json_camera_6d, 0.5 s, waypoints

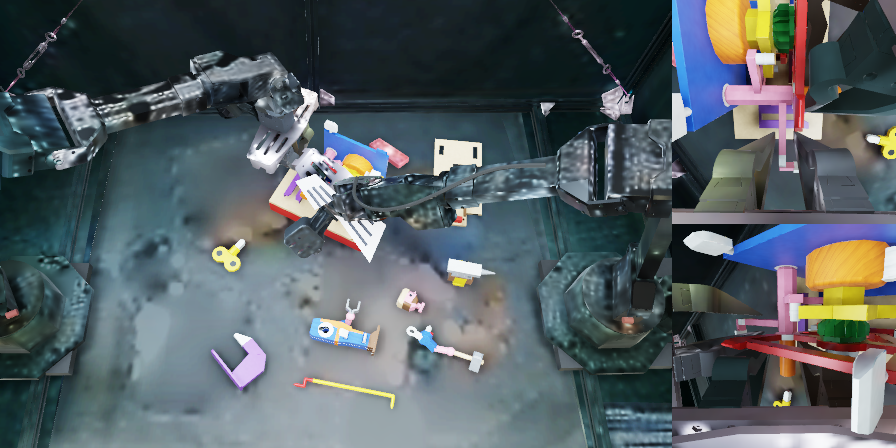R -37 -68 988, -45 -14 88, 65 62 43, 24. L -69 -106 1007, 8 47 88, -46 80 -39, 15. Camera 961, 1 -45 -89
{"right": {"position": [-0.037, -0.068, 0.988], "rotation": [0.611, -0.770, 0.184, 0.653, 0.622, 0.433], "gripper": 0.024}, "left": {"position": [-0.069, -0.106, 1.007], "rotation": [0.885, 0.373, -0.278, -0.459, 0.798, -0.390], "gripper": 0.015}}

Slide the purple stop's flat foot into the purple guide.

{"right": {"position": [-0.041, -0.058, 0.984], "rotation": [0.602, -0.774, 0.196, 0.657, 0.619, 0.430], "gripper": 0.024}, "left": {"position": [-0.069, -0.106, 1.007], "rotation": [0.886, 0.373, -0.275, -0.458, 0.795, -0.398], "gripper": 0.015}}
